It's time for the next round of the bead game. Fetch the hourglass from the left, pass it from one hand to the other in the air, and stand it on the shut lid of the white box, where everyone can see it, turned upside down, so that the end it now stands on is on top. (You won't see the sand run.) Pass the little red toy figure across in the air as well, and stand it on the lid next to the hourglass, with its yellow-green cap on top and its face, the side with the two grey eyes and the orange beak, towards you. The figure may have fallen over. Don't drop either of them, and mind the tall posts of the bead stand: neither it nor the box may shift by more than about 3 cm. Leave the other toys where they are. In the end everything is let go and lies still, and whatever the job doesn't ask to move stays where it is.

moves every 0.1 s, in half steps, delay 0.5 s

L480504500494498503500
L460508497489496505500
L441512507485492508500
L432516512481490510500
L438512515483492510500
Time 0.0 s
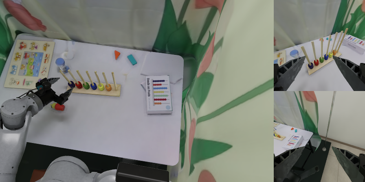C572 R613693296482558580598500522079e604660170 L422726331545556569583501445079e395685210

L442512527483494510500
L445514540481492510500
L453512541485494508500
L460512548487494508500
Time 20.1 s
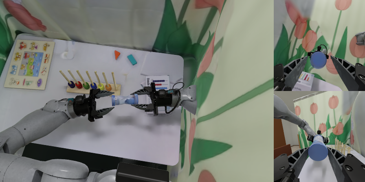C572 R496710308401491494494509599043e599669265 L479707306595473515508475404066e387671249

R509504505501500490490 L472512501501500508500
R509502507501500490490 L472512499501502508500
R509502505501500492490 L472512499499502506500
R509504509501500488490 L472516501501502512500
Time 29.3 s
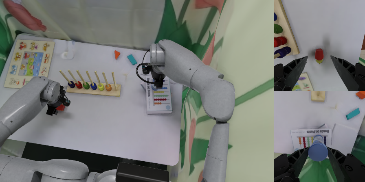C572 R526740340500600500501500600044e562636284 L405757314490599502475500403066e384659249

hold
R500490500 L494510501
R500480500 L488520503
R500474500 L484526500500502500500
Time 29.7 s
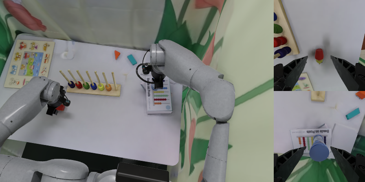C572 R526740340500600500501500600070e562636284 L405757314490599502475500403066e384659249

R500478502 L488520499
R500480500 L490520497
R500478500 L492520499
R498476500 L494522497
R498478502 L496520500
R500480500 L496518498
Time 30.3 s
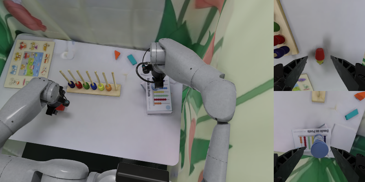C572 R526737340501600500500500600070e562634283 L404760315490599503474500404066e385661249

R500482500 L496516498
R500486500 L496512498
R498488500 L496512498
R498488500 L496510500
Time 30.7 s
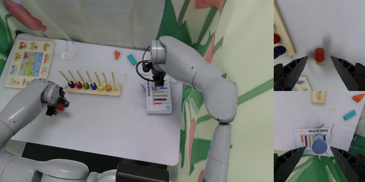C572 R526733340501600500500500600070e562632283 L402764315490599503473500404066e385663249

R498486500 L496512498
R500486500 L498510498
R500488500 L498510498
R500488500 L498510500
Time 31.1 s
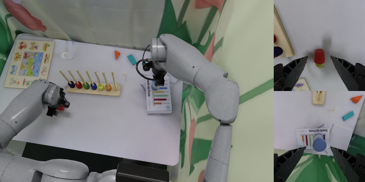C572 R526730340501600501500499600070e563630282 L402767315490599503474500404066e385665250

R498488500 L498512500
R498488500 L498510500
R498488500 L498510500
R500486500 L496510500
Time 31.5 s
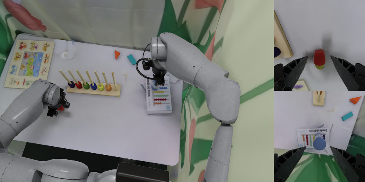C572 R526728340501600500500500600070e563629282 L402769315490599503474500404066e386667250

R500486500 L498510500
R500490500 L498508500
R498494500 L498504500
hold
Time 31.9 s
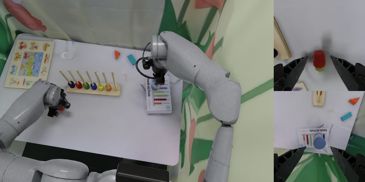C572 R526726340501600500500500600070e563628281 L401771315490599503474500404066e386668250

hold
hold
L498500500500500500460
L500500500500500500460
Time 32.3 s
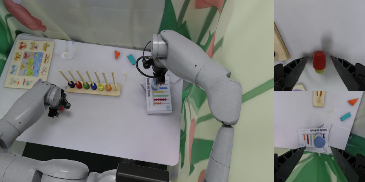C572 R526724340501600501500499600070e563627281 L401772315490599503474500404066e386669250

L500500498498500500460
L500500500498500500466
L500500500500500500470
L500500500500500500470
L500500498500500500470
